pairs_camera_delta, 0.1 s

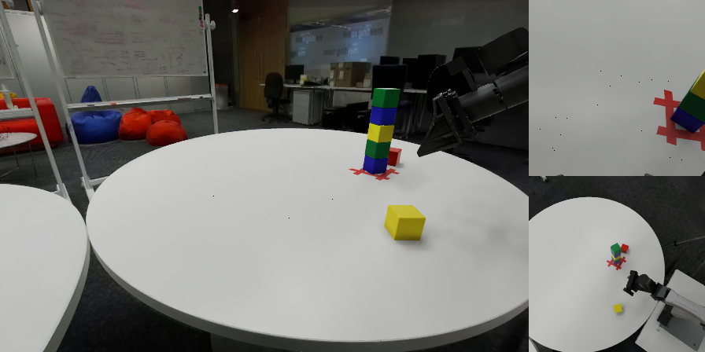R 360 -62 571, -67 34 66, 58 -31 75, 74. Camera 303, -1 -92 -39

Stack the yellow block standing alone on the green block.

position x=-6 y=+28 z=-35 rotation rx=+0.2 ry=-13.3 rz=-5.4 grip=-1
